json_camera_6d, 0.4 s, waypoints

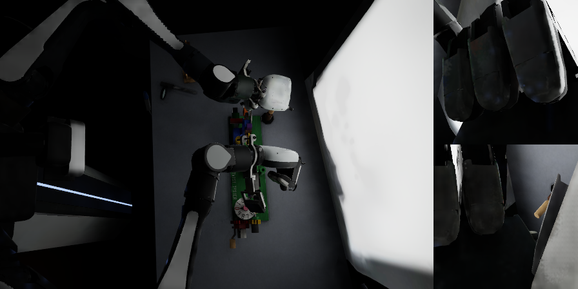R 146 123 649, 6 63 77, -89 38 -24, 54, tips 31 112 71, 34 32 78, 22 72 5, 35 72 -11, 50 70 -24. L 140 -125 777, -2 53 85, 100 -1 3, 31, tips 36 -100 73, 37 -43 74, 19 -71 12, 34 -70 -2, 41 -78 -26. Camera 866, 0 -29 -96
{"right": {"position": [0.146, 0.123, 0.649], "rotation": [0.442, 0.677, -0.588, -0.895, 0.378, -0.237], "gripper": 0.054, "thumb": [0.031, 0.112, 0.071], "index": [0.034, 0.032, 0.078], "middle": [0.022, 0.072, 0.005], "ring": [0.035, 0.072, -0.011], "little": [0.050, 0.070, -0.024]}, "left": {"position": [0.140, -0.125, 0.777], "rotation": [-0.019, -0.851, 0.525, 1.000, -0.005, 0.027], "gripper": 0.031, "thumb": [0.036, -0.100, 0.073], "index": [0.037, -0.043, 0.074], "middle": [0.019, -0.071, 0.012], "ring": [0.034, -0.070, -0.002], "little": [0.041, -0.078, -0.026]}}

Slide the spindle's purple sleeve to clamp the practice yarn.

{"right": {"position": [0.106, 0.134, 0.719], "rotation": [0.022, 0.848, -0.529, -1.000, 0.009, -0.027], "gripper": 0.051, "thumb": [0.031, 0.112, 0.071], "index": [0.034, 0.032, 0.078], "middle": [0.022, 0.072, 0.005], "ring": [0.035, 0.072, -0.011], "little": [0.050, 0.070, -0.024]}, "left": {"position": [0.140, -0.124, 0.777], "rotation": [-0.017, -0.851, 0.525, 1.000, -0.003, 0.027], "gripper": 0.037, "thumb": [0.036, -0.099, 0.072], "index": [0.037, -0.043, 0.073], "middle": [0.019, -0.071, 0.012], "ring": [0.034, -0.070, -0.002], "little": [0.041, -0.078, -0.026]}}
